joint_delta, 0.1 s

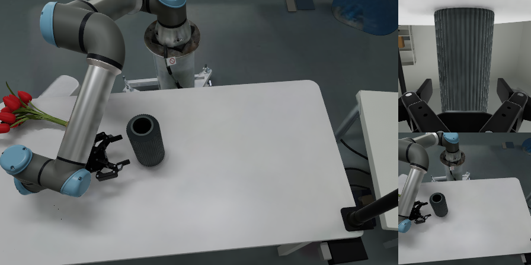R joints 95 -155 -47 -158 140 1, 575 122 96, -71 71 0, -71 -71 0, 87. Camera 871 486 987, -43 -18 -88, -40 92 1

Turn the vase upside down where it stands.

R509520461519509500501
